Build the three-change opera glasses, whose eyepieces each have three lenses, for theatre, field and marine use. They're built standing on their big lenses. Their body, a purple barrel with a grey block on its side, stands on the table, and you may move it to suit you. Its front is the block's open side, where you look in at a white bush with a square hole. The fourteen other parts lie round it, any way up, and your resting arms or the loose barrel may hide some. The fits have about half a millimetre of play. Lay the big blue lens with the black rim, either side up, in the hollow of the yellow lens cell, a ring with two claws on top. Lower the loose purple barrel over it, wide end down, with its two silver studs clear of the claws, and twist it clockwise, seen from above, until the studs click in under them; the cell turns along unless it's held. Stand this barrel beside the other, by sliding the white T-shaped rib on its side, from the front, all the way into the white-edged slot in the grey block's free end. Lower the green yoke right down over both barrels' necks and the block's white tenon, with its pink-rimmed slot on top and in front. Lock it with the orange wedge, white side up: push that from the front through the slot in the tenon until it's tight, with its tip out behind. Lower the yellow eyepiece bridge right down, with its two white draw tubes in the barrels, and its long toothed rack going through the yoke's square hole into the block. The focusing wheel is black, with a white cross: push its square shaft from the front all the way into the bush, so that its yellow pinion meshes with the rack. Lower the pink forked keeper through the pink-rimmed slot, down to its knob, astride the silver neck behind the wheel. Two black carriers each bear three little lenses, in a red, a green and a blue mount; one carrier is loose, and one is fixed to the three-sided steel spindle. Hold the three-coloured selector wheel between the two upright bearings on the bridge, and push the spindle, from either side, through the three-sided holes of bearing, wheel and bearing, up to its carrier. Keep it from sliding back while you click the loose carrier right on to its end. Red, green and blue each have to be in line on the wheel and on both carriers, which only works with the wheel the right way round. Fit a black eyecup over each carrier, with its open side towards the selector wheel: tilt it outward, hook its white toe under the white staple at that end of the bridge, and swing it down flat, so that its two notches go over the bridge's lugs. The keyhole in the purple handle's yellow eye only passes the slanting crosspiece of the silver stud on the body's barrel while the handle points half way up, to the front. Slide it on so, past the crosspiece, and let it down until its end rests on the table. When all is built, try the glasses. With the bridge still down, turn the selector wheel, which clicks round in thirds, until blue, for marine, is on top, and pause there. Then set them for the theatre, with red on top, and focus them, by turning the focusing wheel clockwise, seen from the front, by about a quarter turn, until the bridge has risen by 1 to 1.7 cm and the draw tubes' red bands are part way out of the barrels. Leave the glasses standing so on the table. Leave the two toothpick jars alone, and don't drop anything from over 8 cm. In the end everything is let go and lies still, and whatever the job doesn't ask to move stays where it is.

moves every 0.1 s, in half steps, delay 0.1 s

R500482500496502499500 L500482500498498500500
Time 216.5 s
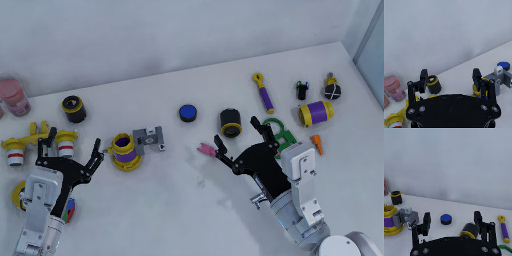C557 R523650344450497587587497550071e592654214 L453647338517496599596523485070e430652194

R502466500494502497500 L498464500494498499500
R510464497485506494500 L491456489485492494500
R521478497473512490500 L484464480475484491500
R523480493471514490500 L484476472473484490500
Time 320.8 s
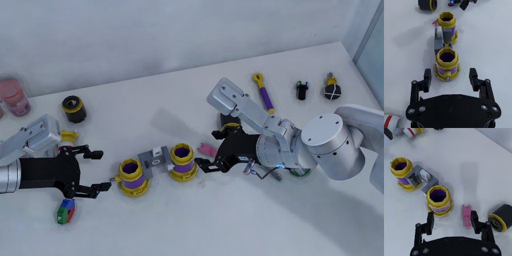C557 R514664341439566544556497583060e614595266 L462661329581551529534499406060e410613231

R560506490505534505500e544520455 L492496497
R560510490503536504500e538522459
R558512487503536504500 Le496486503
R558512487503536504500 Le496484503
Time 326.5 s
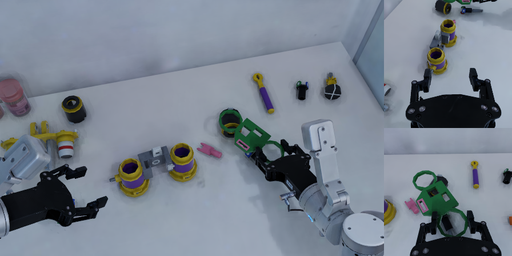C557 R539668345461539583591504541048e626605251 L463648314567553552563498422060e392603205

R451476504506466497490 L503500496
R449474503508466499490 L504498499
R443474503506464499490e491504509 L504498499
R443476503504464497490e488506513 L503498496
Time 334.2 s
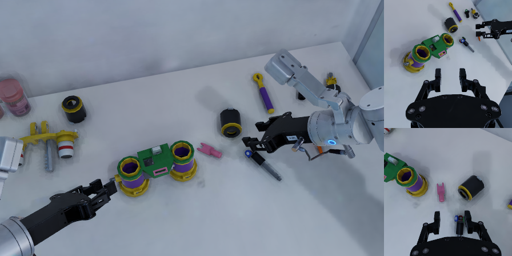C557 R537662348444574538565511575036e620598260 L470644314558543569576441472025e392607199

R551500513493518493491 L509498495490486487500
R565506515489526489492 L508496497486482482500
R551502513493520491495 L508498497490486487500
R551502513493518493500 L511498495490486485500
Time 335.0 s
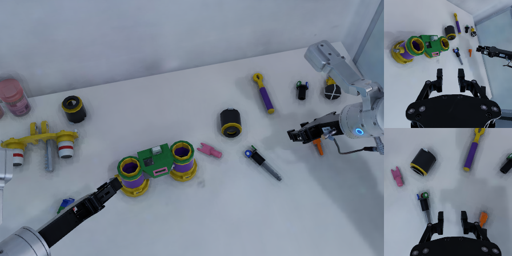C557 R558665353467585541585509551028e622597259 L472642314550542576564423500024e393610198

R549508512491518493500 L513498496490486487500e508522499
R537514511493516493500 L513498494490488487500e508524499
R537518513493518493500 L511498495488484482500
R535520511493516493500 L513498496490486485500
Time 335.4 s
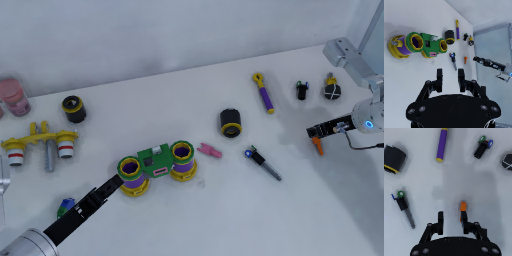C557 R569668355478589539592506538028e620597260 L474641313546542578554417514024e394613199

R521524509493512495500 L511498495490486485500
R507524505494508497500 L511498495488486484500
R501522504496508497500e488494513 L511498495490488487500e516532502
R500514502e493488509 L508496497495492491500e516534498
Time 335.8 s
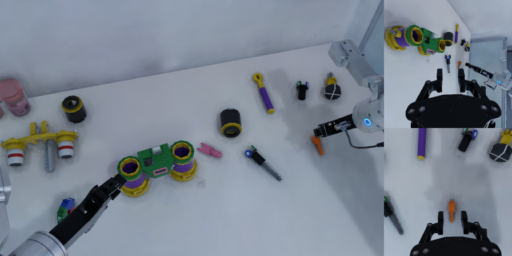C557 R572674357484591537595505530028e618598262 L475641313542544580543413525024e396617200

R501502504 L511498495490486487500
R500496502 L511498495484478480500
L517492494485478476500
L517494494483478476500e539558511
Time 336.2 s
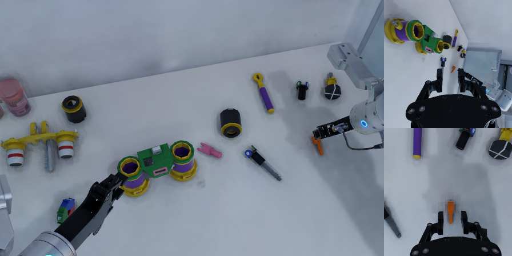C557 R572674357485592537595504530028e617597263 L476640313536546581527412538024e400624202

L517494496483476476500e549568512
Re499484504 L519496494483476474500
Re499484504 L515498494492488485500
R504496503 L508496497e512514500
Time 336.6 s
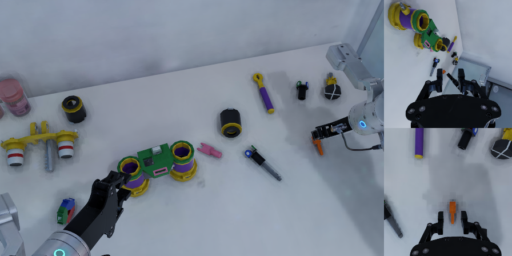C557 R571674357484591537595504530028e617596263 L479639312531549581508414550024e406632204

Le508510499
R500504498
hold
hold
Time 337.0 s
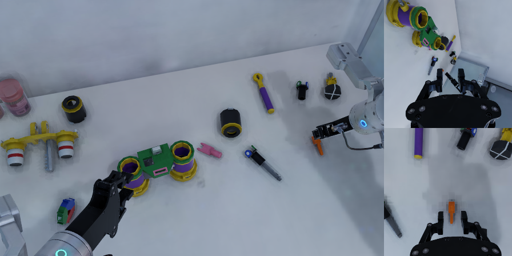C557 R572674357484592537595504530028e617595263 L479639312531549581507413549024e408633204

hold
hold
hold
R500514502500504498500
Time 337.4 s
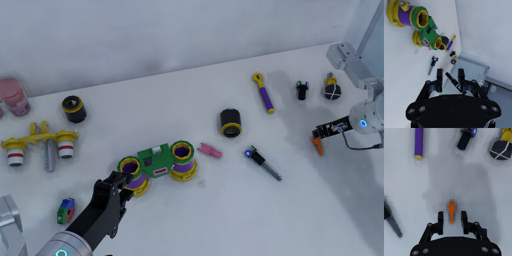C557 R572674357484591537595504530028e617595264 L479639312531549581507413550024e408633204

R499526504501506496500
R494530501501504496500
R492526499
R496522499
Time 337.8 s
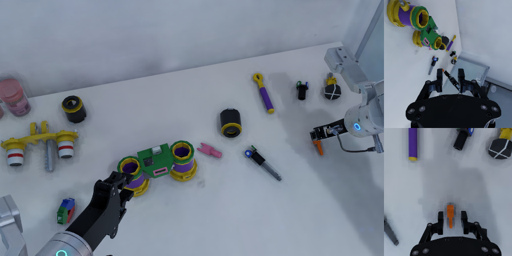C557 R571678358487591539596502526028e616597264 L479639312531549581507414550024e408633204

R498518500
R496516501
R494518501
R496514499
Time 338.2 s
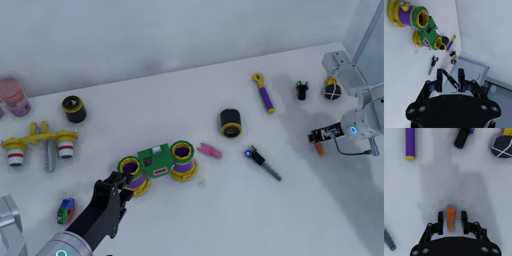C557 R571681359487591539596502526028e615598265 L479639312531549581507413550024e408633204

R496512499
R496512501
R496510499498500500471
R496506497498500500471e497492504
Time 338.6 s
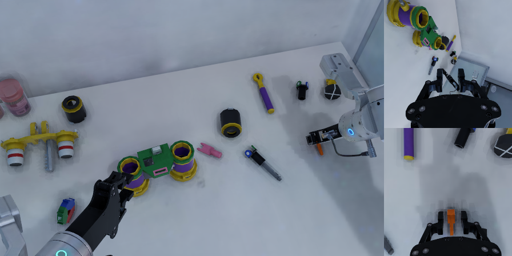C557 R571683359488591539597502526016e614598266 L479639312531549581507413550024e408633204

R496502497500498500484e499492504
R498500498500498498489
R498502498500500500489
R498502498500500500489
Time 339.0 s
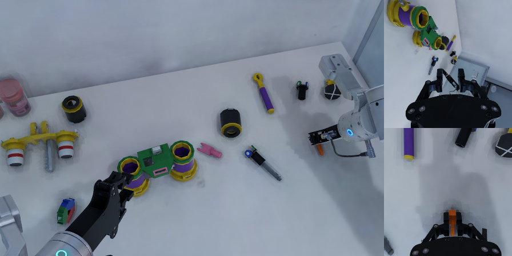C557 R571683359488591538596502526011e614598266 L479639312531549581507413550024e408633204

hold
hold
hold
hold
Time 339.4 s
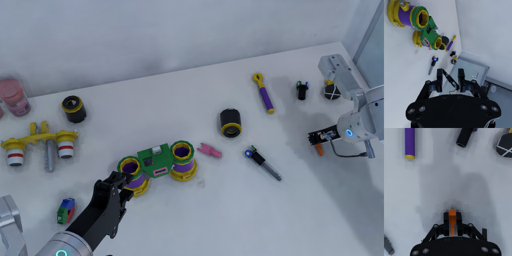C557 R571683359487591539596502526011e615597265 L479639312531549581507413550024e408634205

R500480500502498500490 L505508511
R498458500506494501490 L507514521
R482446498516484500490 L509518525e535532511
R467444492524476501490 L509516525e539536509
R452456480526474501490 L506514513
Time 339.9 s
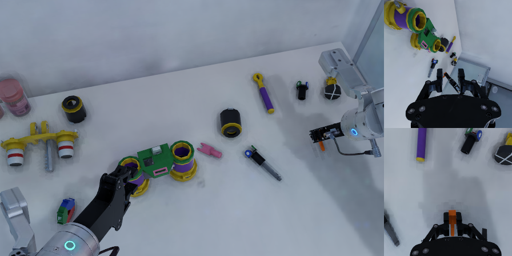C557 R567674357483587546593499537011e619595262 L481641316531549581508413549024e412636206

R451466477526474501490 L499506504
R445476473526472501490 L498502502
R445480471526474501490 Le521520497
R444484468524474501490 Le525524495
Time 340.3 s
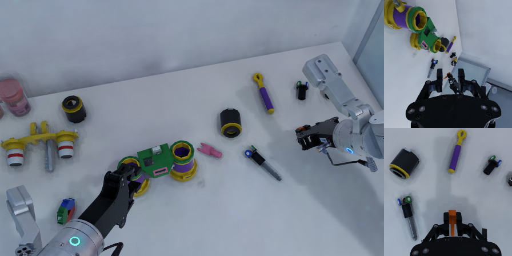C557 R555668353471575560583489554011e625594256 L481642317531549581508413549024e414639206

R443484470524474501490 L500504500
R443484470524474501490 L498502502
R443484470524474501490
R443484470524474501490
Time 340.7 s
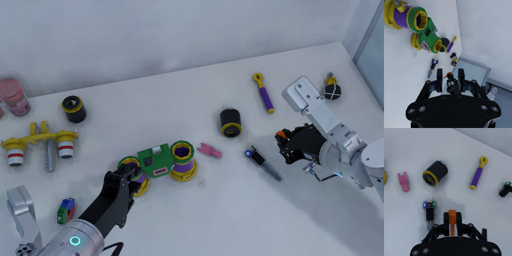C557 R544664348460564566573479565011e627594254 L481642317531549581507413550024e417641206

R443484470524472499490 Le521518495
R443484470524472499490e503516492 Le521518495
R443484470526474501490e501518494
R443486470524476503490
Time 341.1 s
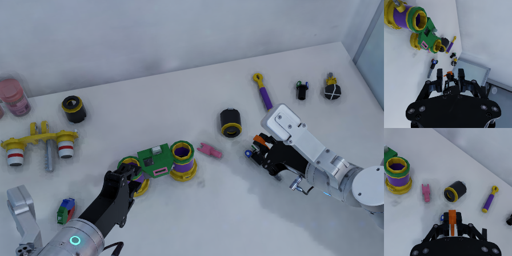C557 R532660343447550568559465572011e627596253 L481642317531549581507413550024e418643205

R445488471524474501490
R441484472526474499490
R441484470524474499490
R439482472524472501490 Le512510498
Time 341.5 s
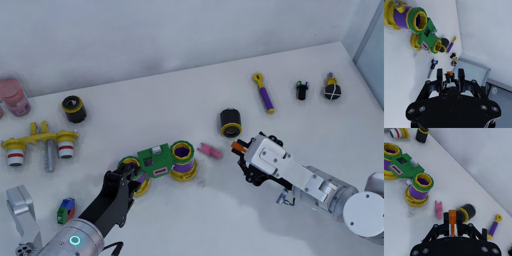C557 R521656337434537565546451574011e626598253 L481642317531549581507413550024e419643205

R441482474524474501490 Le512510498
R443486474524474501490
R441484474526474501490
R443484474526474499490
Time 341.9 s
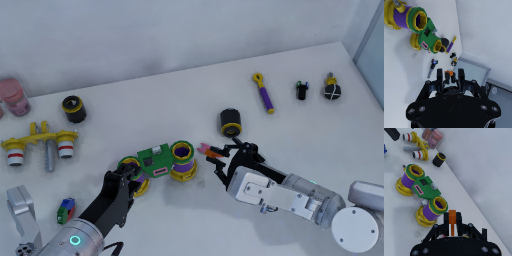C557 R509652332422525557532437571011e623600256 L481642317531549581507413550024e420644205

R441482474526474499490
R441480476526474501490e478522515
R444480479524476501490e478522515
R465492487514486500490
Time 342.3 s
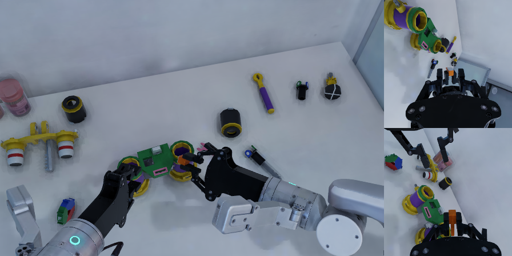C557 R498648326412515545519424562011e619603259 L481642317531549581507413550024e420644205

R471492488512488502490
R469488488514486502490
R469490488512486500490
R475490491512490500490
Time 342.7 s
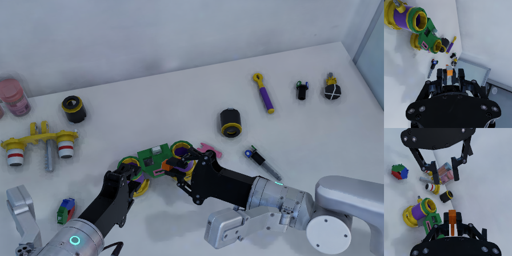C557 R492647323408511538514419557011e617604262 L481642317531549581507413550024e420644205

R484492496508494501490
R486494496504494501490
R486494496506494499490
R482492496508494499490
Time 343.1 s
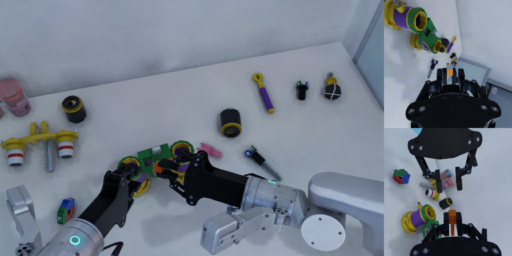C557 R489646322406510534511416553011e615605263 L481642317531549581507413550024e420644205

R482494496506494501490
R485492494506494501490
R486494496506494501490
R492494499
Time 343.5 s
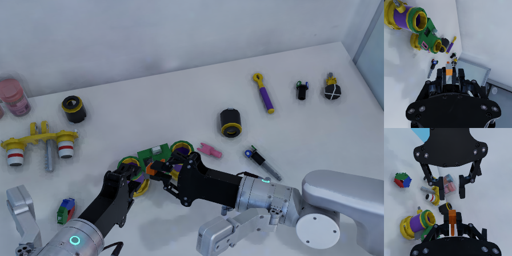C557 R487645321405508530509415551011e613605264 L481642317531549581507413550024e420644205

R496496501
R498496502
R498496502
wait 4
L504508513498504500500
L509516523496506499500
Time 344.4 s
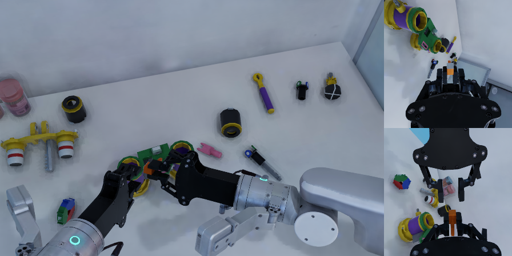C557 R487645321405508530509414551011e613605265 L481644319533550580508414551024e421644206

L507512523
L508508519
L508508515
L508506513e521510507
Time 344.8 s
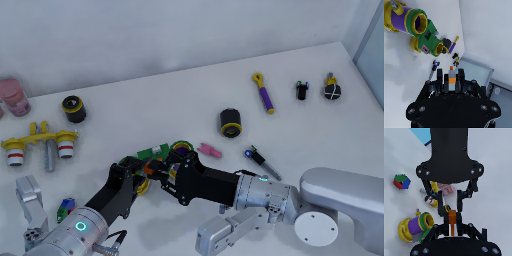C557 R487645321405508530509414551011e613605265 L483646322533551580509414551024e423645208

L505502509e520510505
L505504507
L505508511
L505506509
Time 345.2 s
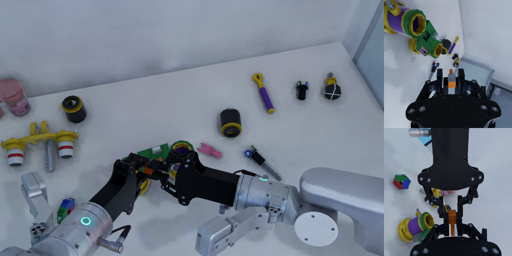C557 R487645321405508530509414551011e613605265 L483647324533551579508415551024e425646209

L505502507
L505502509
L503500506500502500477
L502498502500502500477
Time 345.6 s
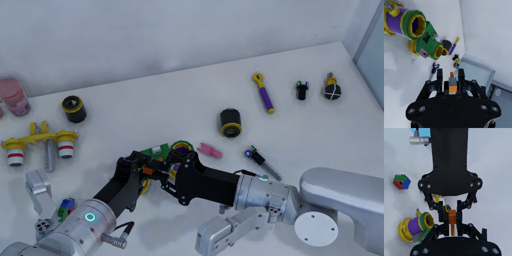C557 R486645321405508530509414551011e613605265 L484648325534551579509414551013e426646210

L500500500500500500488
L502500498500500498490
L502500498500500498490
L502500498498500500490
